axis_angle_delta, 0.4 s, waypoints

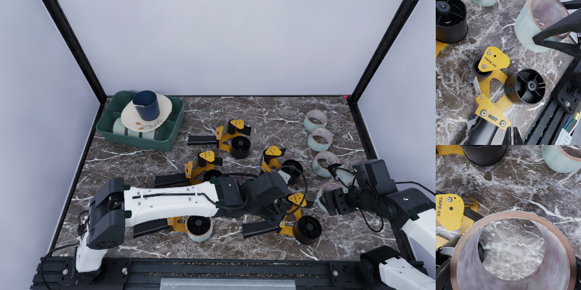R 202 -321 120, 45 18 -87, 34 -94 -3, 85. L 149 -150 149, 18 -64 -74, -66 -64 39, 2. Camera -121 12 860, 57 3 -82, 2 -100 -2

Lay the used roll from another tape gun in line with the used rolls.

right position: 5.1 -3.8 -2.1; rotation: -0.05 -0.15 -0.99 16.5; gripper: 6.8
left position: 0.0 -0.2 -0.3; rotation: -0.14 -0.99 -0.02 0.3
